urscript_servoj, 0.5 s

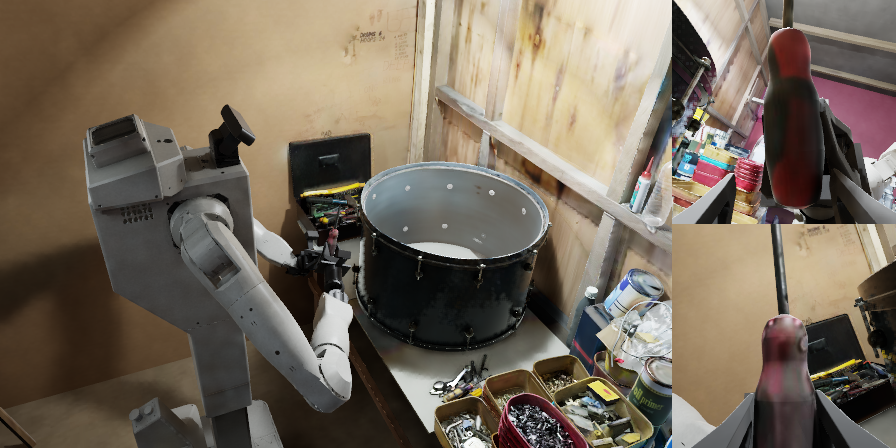R joints -34 -46 78 109 -70 29 20, 425 79 336, 29 89 34, 92 -18 -34, 35. L joints 12 50 -59 -97 93 -40 62, 416 92 288, 30 -72 63, -93 -10 34, 58. Torso joints -205. Base. Camera -147 -1382 1500, 31 77 -56, 93 -37 0
servoj([-0.5869, -0.7970, 1.3589, 1.9017, -1.2215, 0.5014, 0.3554]) # right
rq_move(155) # right
servoj([0.2111, 0.8805, -1.0273, -1.6956, 1.6226, -0.7008, 1.0813]) # left
rq_move(91) # left
set_torso([-0.205])
set_base([0.000, 0.000, 0.0000])

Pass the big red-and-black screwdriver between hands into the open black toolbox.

servoj([-0.5883, -0.7989, 1.3559, 1.9042, -1.2223, 0.4978, 0.3478]) # right
rq_move(255) # right
servoj([0.1944, 0.8603, -0.9865, -1.7147, 1.5770, -0.6786, 1.0573]) # left
rq_move(255) # left
set_base([0.000, 0.000, -0.0001])
